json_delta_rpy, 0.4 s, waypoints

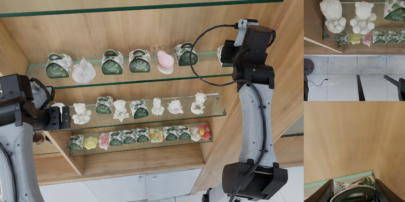R 434 -342 334, 93 -21 -31, -22 -98 0, 43. L 278 282 203, 50 2 -87, 3 -100 -1, 98. Camera -118 1 761, 62 -7 -78, -11 -99 0

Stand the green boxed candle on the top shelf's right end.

{"right": {"position": {"x": 0.4, "y": -0.5, "z": 0.0}, "rotation": {"roll": -0.1, "pitch": 0.0, "yaw": -0.2}, "grip": 0.43}, "left": {"position": {"x": -0.1, "y": 0.0, "z": 0.1}}}
